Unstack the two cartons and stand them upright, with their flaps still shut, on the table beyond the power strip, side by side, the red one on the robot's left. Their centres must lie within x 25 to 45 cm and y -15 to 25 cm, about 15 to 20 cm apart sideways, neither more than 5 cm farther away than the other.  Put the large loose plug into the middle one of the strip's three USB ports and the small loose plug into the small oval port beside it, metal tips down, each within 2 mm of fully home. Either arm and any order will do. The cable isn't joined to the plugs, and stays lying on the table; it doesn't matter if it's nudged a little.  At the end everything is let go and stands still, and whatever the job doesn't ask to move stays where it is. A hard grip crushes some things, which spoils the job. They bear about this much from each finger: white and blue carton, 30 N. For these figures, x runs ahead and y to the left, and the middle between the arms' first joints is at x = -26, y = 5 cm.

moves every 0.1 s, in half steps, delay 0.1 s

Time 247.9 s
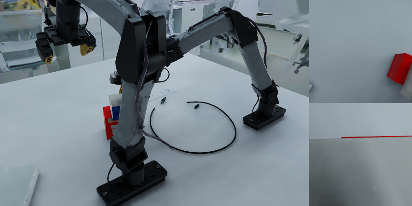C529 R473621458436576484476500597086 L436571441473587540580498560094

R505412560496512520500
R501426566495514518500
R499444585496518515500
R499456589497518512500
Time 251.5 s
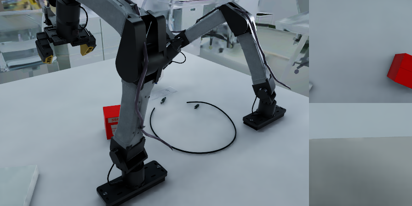C529 R495631554440575529540497592086 L436571441473587540580498560094

R484484599503514514500
R485482583503510514500
R489486581502510513500
R487490587502512513500
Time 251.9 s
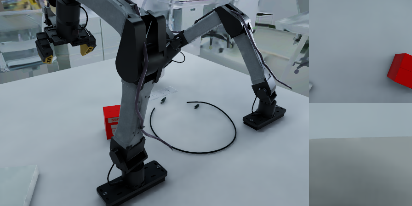C529 R496633565441574533546497589086 L436571441473587540580498560094

R488492595502514513500
R491492578501512511500
R491504555499508507500
R485510538497504508500
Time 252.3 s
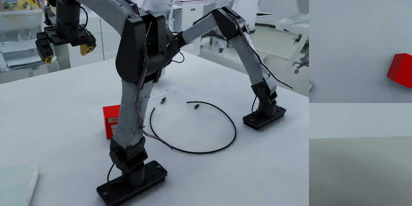C529 R498636575443574536551497586086 L436571441473587540580498560094

R485516534496504506500
R488516535496504506500
R488508535497506508500
R485494534500504509500
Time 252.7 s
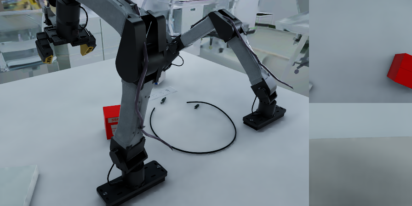C529 R498642576446577535552497586086 L436571441473587540580498560094

R484490532501504511500
R484490530501504511500
R485496528500504509500
R485502528499504507500
R486508527497504508500
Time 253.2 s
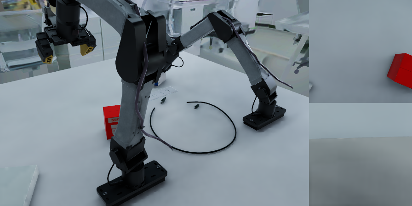C529 R498644576447577534552497586086 L436571441473587540580498560094

R488506526497504508500
R490506525498504505500
R490506525498504505500
R490506525498504505500
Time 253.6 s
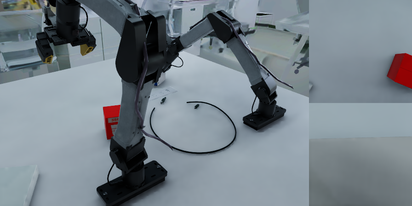C529 R498644577446577534552498586086 L436571441473587540580498560094

R491506522498504505500
R491506522498504505500
R495506518498504505500
R497504512
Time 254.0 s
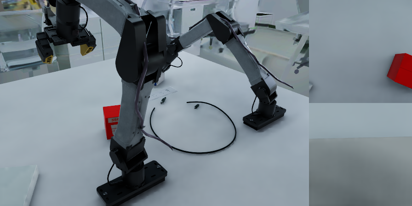C529 R497644578445577534552499586086 L436571441473587540580498560094

R499504507
R499502507
R500502504
hold
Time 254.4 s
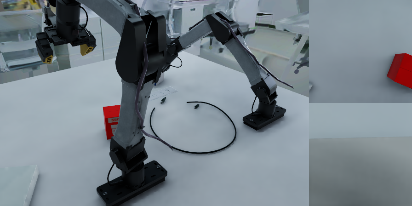C529 R496644579444576534553501585086 L436571441473587540580498560094

hold
hold
R501502502502500499514
R503502501500500500507
R502498499500500500505
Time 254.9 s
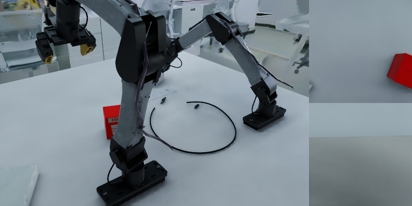C529 R497646579445576534553500585091 L436572441473587540580498560094

R499486498
R496482497
R496484497
R495458498505498506500
R492432502507498510500
R490408503511498513500
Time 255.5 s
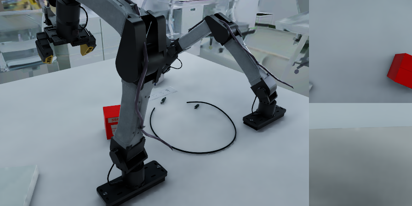C529 R497647580446577534554500584093 L436572441473587540580498560094

R489386505514498515500
R491374504515498517500
R493376504515498517500
R516392483511500513500
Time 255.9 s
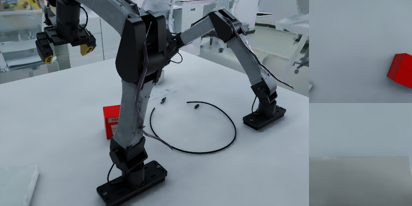C529 R496635581441571538554499584093 L436572441473587540580498560094

R539408465508500507500
R549426458504500505500
R527444442502494504500
R509460427499490503500
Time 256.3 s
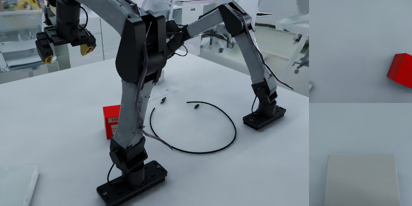C529 R500624577439568540554498584093 L436572441473587540580498560094

R498472419498486501500
R484476408498484501500
R474476401497482504500
R471478399497480504500
